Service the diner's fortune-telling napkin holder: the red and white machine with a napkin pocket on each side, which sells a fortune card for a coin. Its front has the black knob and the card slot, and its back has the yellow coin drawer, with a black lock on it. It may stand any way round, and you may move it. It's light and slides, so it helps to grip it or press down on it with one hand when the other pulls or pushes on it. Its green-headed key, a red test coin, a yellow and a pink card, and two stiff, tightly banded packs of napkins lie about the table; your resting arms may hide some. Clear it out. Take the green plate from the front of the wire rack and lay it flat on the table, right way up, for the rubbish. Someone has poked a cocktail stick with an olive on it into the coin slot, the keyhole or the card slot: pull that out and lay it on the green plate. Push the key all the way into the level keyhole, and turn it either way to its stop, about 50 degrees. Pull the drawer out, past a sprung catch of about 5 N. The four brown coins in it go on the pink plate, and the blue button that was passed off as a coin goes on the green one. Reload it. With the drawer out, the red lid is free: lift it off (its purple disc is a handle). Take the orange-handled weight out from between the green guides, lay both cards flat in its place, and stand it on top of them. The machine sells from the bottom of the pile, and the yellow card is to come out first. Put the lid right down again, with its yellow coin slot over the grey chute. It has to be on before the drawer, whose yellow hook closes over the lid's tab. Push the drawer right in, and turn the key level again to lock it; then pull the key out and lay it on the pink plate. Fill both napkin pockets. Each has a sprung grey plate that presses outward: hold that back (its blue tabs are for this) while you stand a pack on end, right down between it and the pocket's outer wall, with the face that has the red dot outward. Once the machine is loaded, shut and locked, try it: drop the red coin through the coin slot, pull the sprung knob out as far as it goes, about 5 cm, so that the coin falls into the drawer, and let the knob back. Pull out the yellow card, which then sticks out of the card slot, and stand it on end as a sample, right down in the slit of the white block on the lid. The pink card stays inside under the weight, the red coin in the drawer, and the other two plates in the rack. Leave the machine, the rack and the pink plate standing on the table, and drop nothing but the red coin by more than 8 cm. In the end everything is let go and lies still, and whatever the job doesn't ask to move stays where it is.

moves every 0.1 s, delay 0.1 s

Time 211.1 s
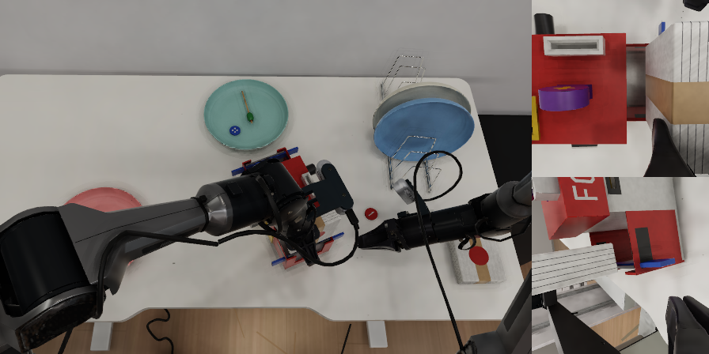C564 R548696312416554493554584503003 L520673311523597512541501409028

L499504501
hold
hold
hold
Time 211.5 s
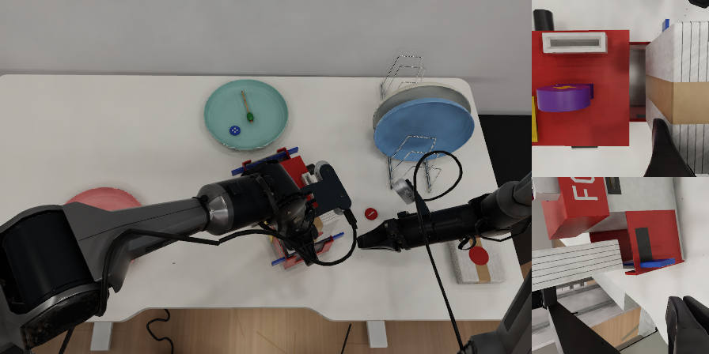C564 R548696312416554493554584503003 L519675311522597512541501409028

hold
R489505499
R478511498
R473513501
R473513505
R480508510
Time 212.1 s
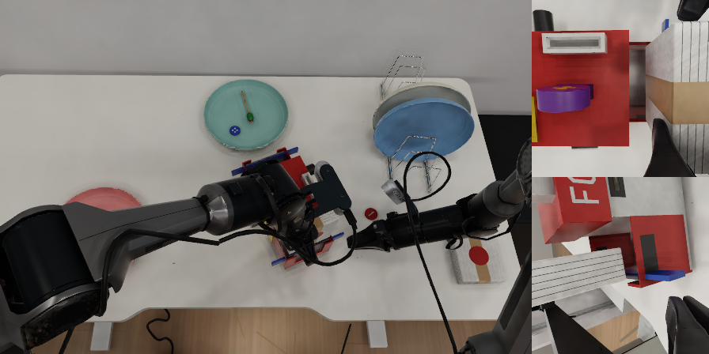C564 R543698312416553493553585505003 L520675311522597512541501409028

R487505514
R491502515
R493501514
R494501513
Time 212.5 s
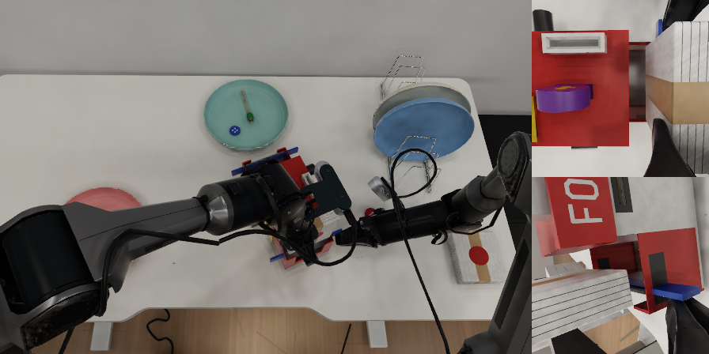C564 R539700316416554492553584505003 L520675311522597511541501409028

R494500512
R494500511
R494500511
R494499511
